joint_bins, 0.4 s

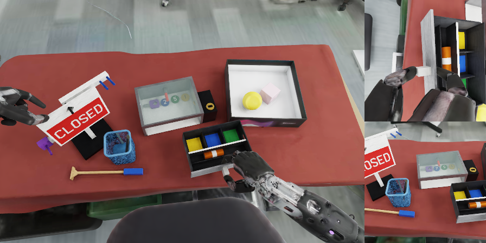R joints -3 -50 30 -129 45 34 29, 270 -156 90, 35 36 -87, 93 2 38, 31, tips 19 11 142, 21 67 146, 4 36 88, -12 31 84, -31 31 83. L joints -73 77 -66 -80 46 40 -31, 438 285 266, 14 -64 -75, 92 37 -14, 30, tips 14 17 140, 13 71 146, 15 37 84, 30 31 80, 47 27 75. Camera 98 -6 766, 46 -7 -89, -16 -99 -1

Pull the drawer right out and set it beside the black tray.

133 127 122 125 128 124 130 0 128 128 128 128 128 128 128 128 128 128 128 128 128 128 128 128 128 128 128 128 128 128 86 128 128 128 128 128 128 128 128 128 128 128 128 128 128 128
